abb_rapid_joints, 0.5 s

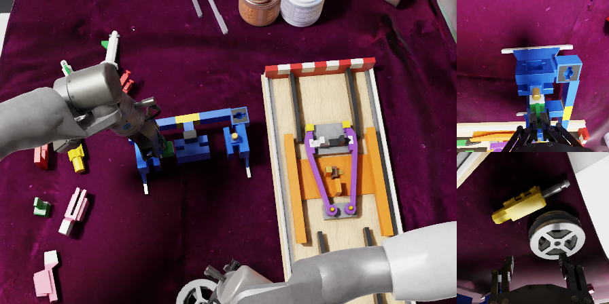R joints 70 23 -103 -120 -60 -43 59, 227 34 76, 12 22 -97, -88 47 0, 63. L joints -102 38 126 -85 120 -35 39, 465 152 118, 6 -26 -96, 97 23 0, 6. Camera 126 13 1113, 32 2 -95, 6 -100 0
T_ROB_R: MoveAbsJ [69.8,23.5,-103.3,-119.6,-59.8,-43.3,59.4], vmax, fine, tool0;
T_ROB_R: g_MoveTo 63.2;
T_ROB_L: MoveAbsJ [-101.9,37.8,125.7,-85.0,120.4,-34.9,39.2], vmax, fine, tool0;
T_ROB_L: g_MoveTo 5.8;

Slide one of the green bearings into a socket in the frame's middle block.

T_ROB_R: g_MoveTo 63.6;
T_ROB_L: MoveAbsJ [-100.0,36.8,126.2,-83.2,120.9,-33.3,39.2], vmax, fine, tool0;
T_ROB_L: g_MoveTo 0.0;
